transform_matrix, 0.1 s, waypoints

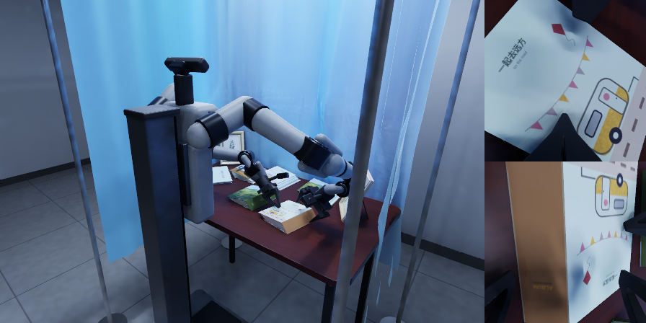R 305 -301 48, -12 61 -79, 21 79 58, 89. L 295 -182 35, -9 -74 -67, -90 -23 38, 0. Camera -636 -760 626, 72 60 -34, 64 -77 0
right matrix: -0.969 0.213 -0.124 0.305 0.096 0.790 0.606 -0.301 0.227 0.575 -0.786 0.048; gripper: 0.089
left matrix: 0.433 -0.897 -0.088 0.295 -0.632 -0.232 -0.739 -0.182 0.643 0.376 -0.668 0.035; gripper: 0.000

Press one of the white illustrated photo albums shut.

right matrix: -0.968 0.211 -0.136 0.301 0.088 0.790 0.606 -0.309 0.235 0.575 -0.783 0.049; gripper: 0.090
left matrix: 0.434 -0.896 -0.092 0.294 -0.625 -0.226 -0.747 -0.181 0.649 0.381 -0.659 0.031
